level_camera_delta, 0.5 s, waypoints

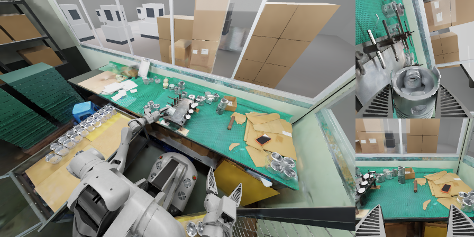R 214 545 110, 48 37 79, 85 -1 -52, 119. L -99 714 706, 70 23 68, 30 -95 1, 82. Camera 1157, 0 76 65, 100 0 0

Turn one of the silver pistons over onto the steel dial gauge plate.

L545486477478501474459
